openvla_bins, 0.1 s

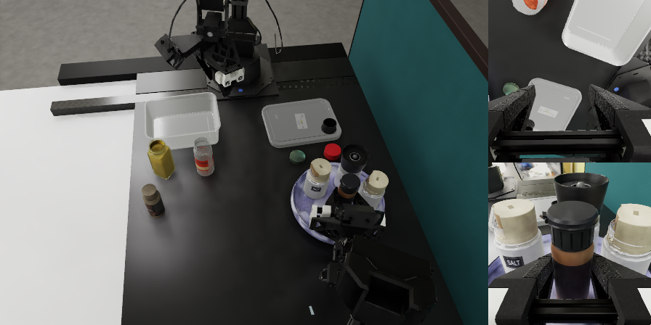R 228 69 872, 15 -74 66, 99 11 -9, 35. L -59 -177 872, -1 59 81, -52 -70 50, 58. Camera 815, 0 -59 -81

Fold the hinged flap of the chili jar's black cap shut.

128 129 129 127 127 127 199 128 127 128 127 125 123 255
